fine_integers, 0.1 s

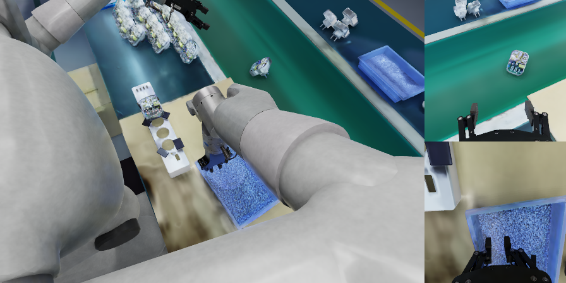R 290 3 73, 0 0 -100, 100 0 0, 19. L 466 435 194, 77 -29 -57, -37 -93 -3, 71. Camera 170 -223 701, 21 42 -88, 90 -44 0
28997,321,7313,22166,22253,-30,1857,46593,43548,19376,26002,-5206,13750,7060

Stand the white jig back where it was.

28188,1380,7572,22347,22447,419,3038,46593,43548,19376,26002,-5206,13750,7060
